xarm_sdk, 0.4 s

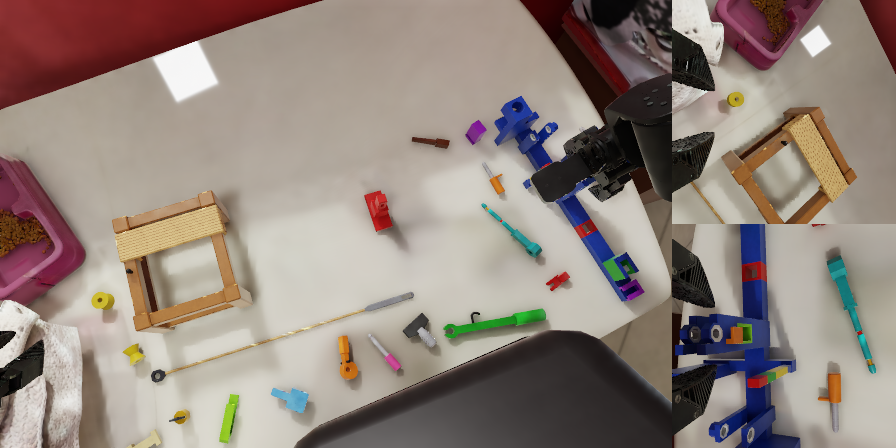R 305 -482 114, 4 -26 -96, 99 15 1, 54. L 317 430 241, 41 -29 -86, -57 -82 0, 40. Camera 168 29 942, 23 -8 -97, -33 -94 0
right.set_servo_cartesian([304.8, -482.4, 113.6, 179.7, 15.3, 98.4])
right.set_gripper_position(483)
left.set_servo_cartesian([316.8, 429.5, 240.8, 179.9, -30.3, -35.0])
left.set_gripper_position(363)

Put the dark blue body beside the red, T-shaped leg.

right.set_servo_cartesian([304.9, -487.1, 71.2, 180.1, 15.0, 98.3])
right.set_gripper_position(482)
left.set_servo_cartesian([316.9, 429.4, 240.6, 180.0, -30.3, -35.0])
left.set_gripper_position(362)
